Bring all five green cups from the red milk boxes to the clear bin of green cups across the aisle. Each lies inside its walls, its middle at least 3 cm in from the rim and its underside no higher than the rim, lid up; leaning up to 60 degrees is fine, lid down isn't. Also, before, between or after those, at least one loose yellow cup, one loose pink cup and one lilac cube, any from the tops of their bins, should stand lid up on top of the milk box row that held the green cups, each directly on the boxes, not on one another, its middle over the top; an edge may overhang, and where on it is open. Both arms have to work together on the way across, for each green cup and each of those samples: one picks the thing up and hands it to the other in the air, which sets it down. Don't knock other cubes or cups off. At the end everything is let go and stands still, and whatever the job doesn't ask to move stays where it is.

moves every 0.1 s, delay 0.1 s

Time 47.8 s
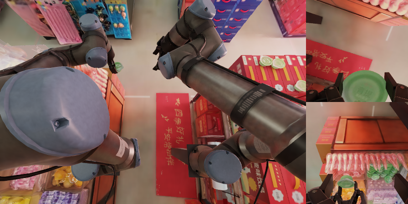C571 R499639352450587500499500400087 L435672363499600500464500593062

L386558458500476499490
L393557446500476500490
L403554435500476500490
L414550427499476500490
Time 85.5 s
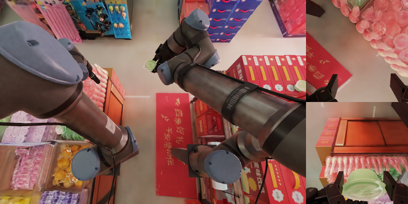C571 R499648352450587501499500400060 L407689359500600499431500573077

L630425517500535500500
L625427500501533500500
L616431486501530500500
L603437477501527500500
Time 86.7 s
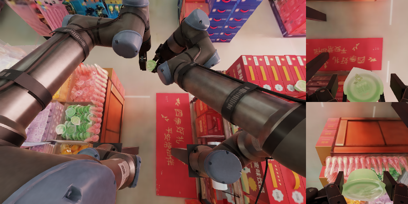C571 R499648352450587501499500400060 L489641352500600500501500600077

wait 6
L504503500500500500510
L509506500500500500510
L510509500500500500510
L507510500
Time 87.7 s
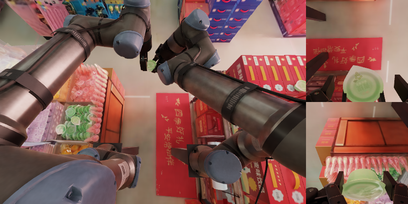C571 R499648352450587501499500400060 L490642352500600500501500600087

L503511500
L502512500
L501511499
L501510499
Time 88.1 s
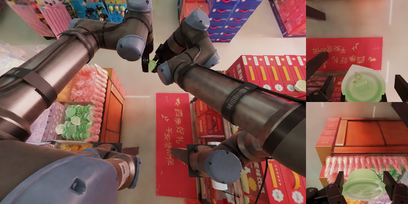C571 R499648352450587501499500400060 L491645352500600500501500600087

L501508500
L501507500
L501504500500500500460
L501503499500500500460
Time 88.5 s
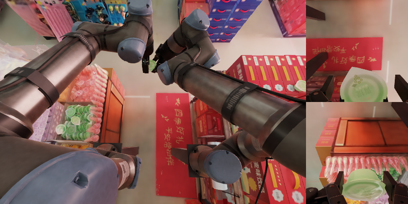C571 R499648352450587501499500400060 L491647352500600500501500600087

L501502500500500500460
L500501500500500500474
L500501500500500500485
L500501500500500500485
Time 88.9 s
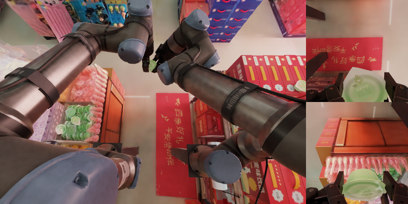C571 R499649352450587501499500400060 L491648352500600500501500600061

L500501500500500500485
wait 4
R500500500499500500528
R500500500499500500528
R500500500500500500528
R501500501501500500520
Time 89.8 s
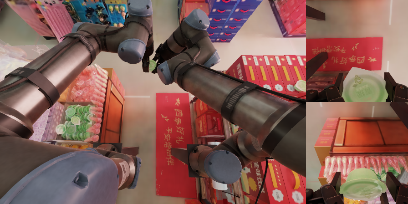C571 R499649352450587500499499400073 L491648352500600500501500600061

R501500501501500500508
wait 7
R500494500 L500497500
R501488500 L500494500
R501483500 L500491500
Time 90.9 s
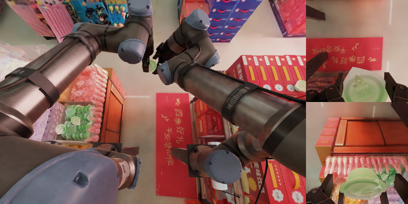C571 R499647352450587501499500400087 L491648352500600500501500600061

R501483501 L501488501
R501483501 L501488501
R501482501 L500488501
R501487500 L500491500
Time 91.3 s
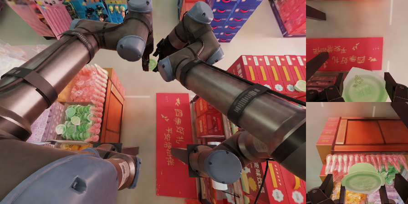C571 R499642352450587501499500400087 L491645352500600500501500600061

R500493500 L500494500
L501497501
L501498501
L501498501
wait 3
L497500502
L489506506
L477515513
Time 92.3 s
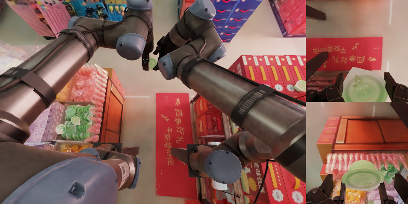C571 R499639352450587501499500400087 L491643353500600500501500600061

L463527518499502500490
L449535522
L436542523499503500490
L425548522500503500490
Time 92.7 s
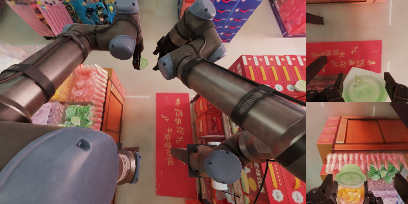C571 R499639352450587501499500400087 L477652359500600500503500600061

L414554517500503500490
L405558509500503500490
L399560500500503500490
L395562489500504500490
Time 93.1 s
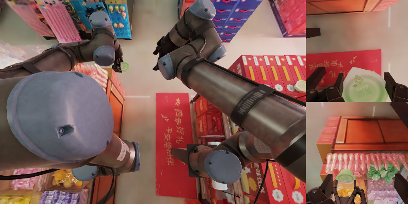C571 R499639352450587501499500400087 L446671365500600500507500600061

L394563477500504500490
L395562464499505500490
L400560453499505500490
L407557442499505500490
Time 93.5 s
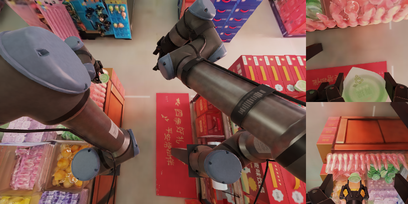C571 R499639352450587501499500400087 L408693356500600500512500599061

L416554433500504500490
L427549427500504500490
L439544423500504500490
L451539422500504500490
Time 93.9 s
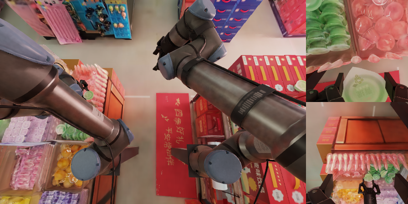C571 R499639352450587501499500400087 L378712332500600500518500598061

L462534423500504500490
L471529428500504499490
L480524433499504499490
L487519440499503500490
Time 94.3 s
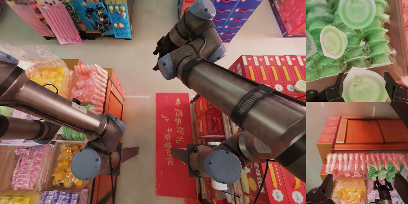C571 R499639352450587501499500400087 L365724306500600500523500597061

L493515447500503500490
L497512455
L499509465
L501506475499501500490
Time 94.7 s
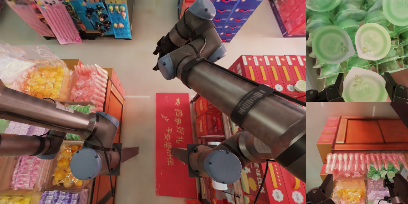C571 R499639352450587501499500400087 L362729287500600500526500597061

L501503485
L501501492
L501501497
hold
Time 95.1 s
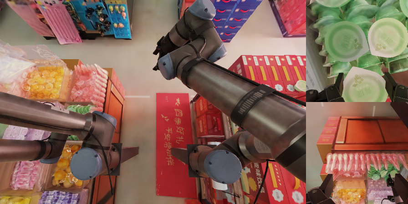C571 R499639352450587501499500400087 L362730282500600500527500596061

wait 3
R504501504499502500500
R517503513499508499500
R537507527498516497500
R559511541499525496500
R581515550498533495500
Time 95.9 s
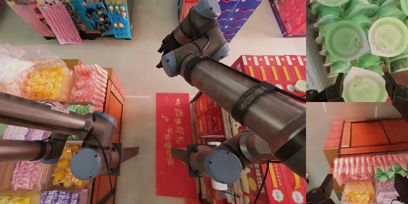C571 R507641358452588505487499401087 L362731282500600500527501596061

R602517554498541495500
R623519551496547495500
R641519546497552496500
R658519535498556496500
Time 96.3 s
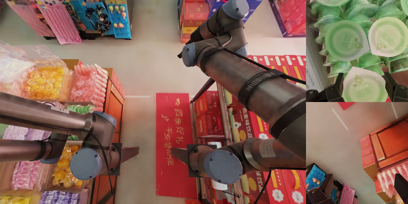C571 R545647377466591524439498420087 L362731282500600500527501596061

R606512519499537497500
R612512508499539498500
R629512497500544498500
R617512495500540498500
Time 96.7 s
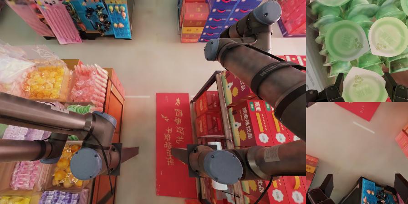C571 R589652384486592536407500463087 L362731282500600500527501596061

R616510482501539498500
R626510468502544498500
R614509470502539499500
R606508460503537498500
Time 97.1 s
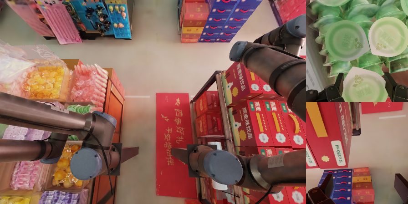C571 R636657377509592538402502518087 L362731282500600500527501596061

R609507448504539498500
R598507451503535498500
R584506448503532498500
R581505442504532498500
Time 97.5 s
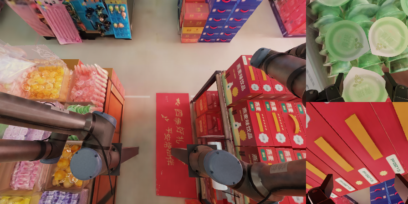C571 R671659361527590534418503558087 L362731282500600500527501596061

R601506420505541497500
R579504430505533497500
R556503445503525497500
R534502465502516498500
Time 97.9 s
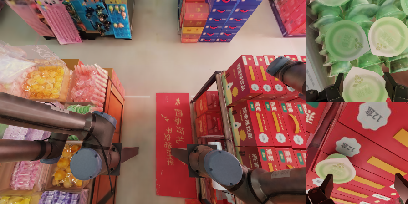C571 R701661337542587524450501586087 L362731282500600500527501596061

R514501484501507499500
R504500496
hold
hold
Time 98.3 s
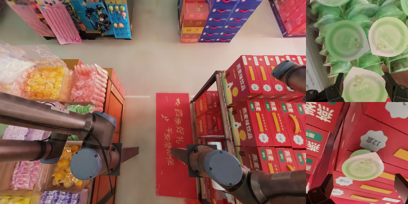C571 R707661331546586521459500591087 L362731282500600500527501596061

hold
R498504499
R496508498
R495511498 L500505500
R496511499 L500511500
R497511500 L500515500
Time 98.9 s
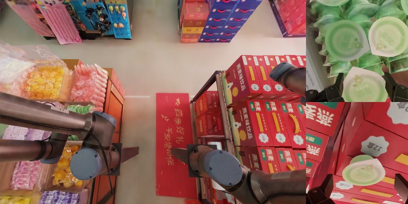C571 R706664330546586521459500591087 L362732282500600499527501596061

R498512500 L499515500
R499510500 L499513500
R500509500 L499512500
R500507500 L498510501
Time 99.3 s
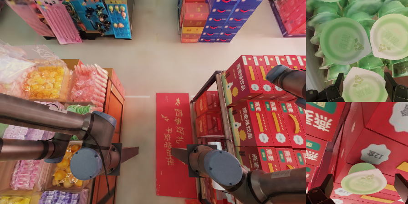C571 R705667330546586521459500591087 L362737282500600499527501596061

R499506500 L498509501
R499503500 L498506501
L499505500
R500501500500500500460 L499502500501500500516
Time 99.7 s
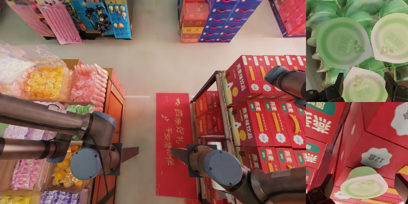C571 R705669330546586521459500591087 L362739282500600499527501596061

R500501500500500500460 L499501500501500500516
R500500500500500500460 L500500500500500500516
R499500500500500500473 L501500501500500500509
R499500500500500500485
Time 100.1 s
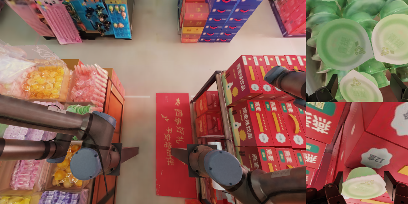C571 R705669330546586521459500591061 L362740282500600500527500596077

R499500500500500500485
R499500500500500500485
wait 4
R500494500 L500494500
R500488500 L500488500
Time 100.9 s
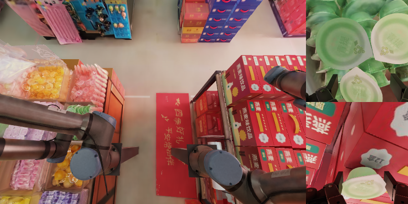C571 R705669330546586521459500591061 L362740282500600500527500596077

R501482500 L499483500
R501481501 L499483500
R501481501 L499483500
R501482501 L499483500
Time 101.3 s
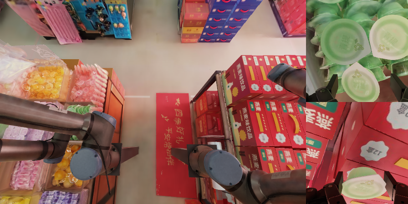C571 R705664330546587520459500591061 L362735282500600500527500596077

R501482501 L499482500
R501485501 L499485500
R501490501 L499491500
R501495501 L499497500
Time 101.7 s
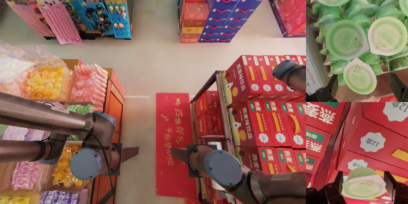C571 R705659330546587520459500591061 L362729282500600500527500596077

R501498501
R501498501
hold
hold
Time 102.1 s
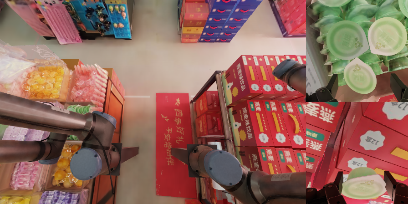C571 R705658330546587521459500591061 L362729282500600500527500596077

R497499505500498501490
R484500519499492501490
R463500538497483502490
R440501558496474502490
R418501570495465503490
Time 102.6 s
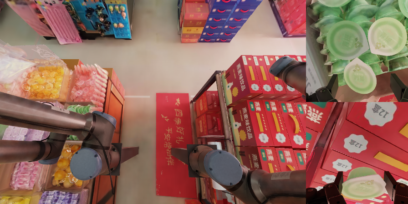C571 R697658339541588525447501585061 L362729282500600500527500596077

R397501578495458503490
R376500579495452503490
R357499574495447503490
R403499545497465502490
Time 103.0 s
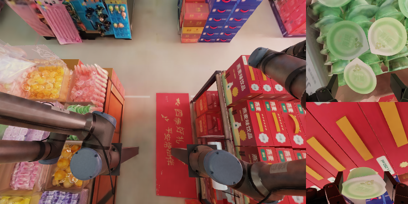C571 R659658366522591536411503546061 L362729282500600500527500596077

R394498537498462501490
R375497531498457501490
R386497527499460501490
R386496514499461502490
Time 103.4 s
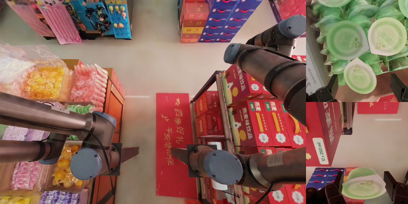C571 R615657381499592539400502495061 L362729282500600500527500596077

R372495503500456502490
R384495502500461502490
R390494490501461502490
R384494479501458503490
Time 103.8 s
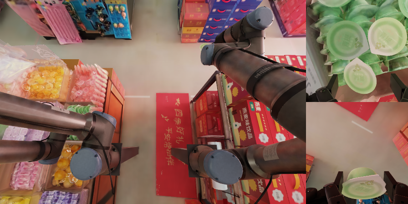C571 R575655383479592534414499449061 L362729282500600500527500596077

R395494480501463502490
R406494472502466503490
R408492464502465503490
R381490447503454505490
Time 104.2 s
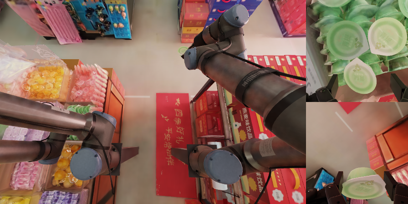C571 R532652372461590520452498412061 L362729282500600500527500596077

R402490448503461505490
R423492452502468505490
R445493462502476503490
R468496475501485502490
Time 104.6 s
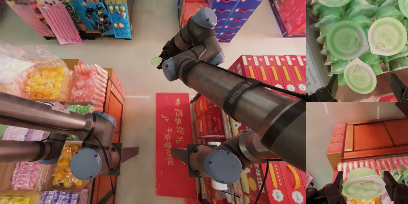C571 R504649357451587504490499401061 L362729282500600500527500596077

R487498489501493501490
R498501497
hold
hold
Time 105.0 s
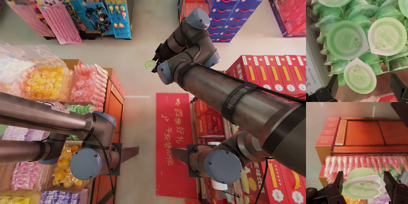C571 R499648352450587500499500400061 L362729282500600500527500596077

hold
L500500502
L500499508
L500497517
L500494527500499500500
L501491536500498500500
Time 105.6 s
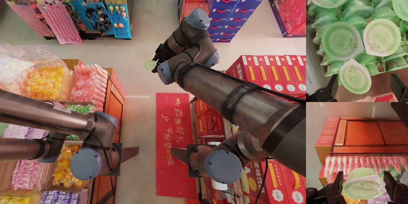C571 R499648352450587500500500400061 L362728285500600500526500596077

L504487545500497500500
L508483553500497500500
L514479561500497500500
L521475567500497501500
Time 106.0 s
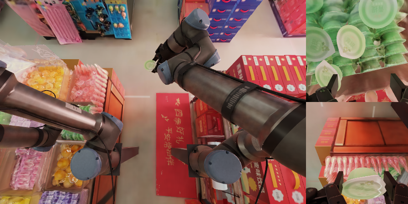C571 R499648352450587500500500400061 L365722304501600500522500597077

L530470572500496501500
L540465575500496500500
L550460576500496500500
L562455575500496500500
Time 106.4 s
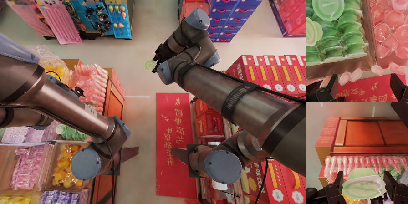C571 R499648352450587500500500400061 L376712327500600500518500598077

L574450571500496500500
L584446564500495500500
L592442555500496500500
L599440545501495500500
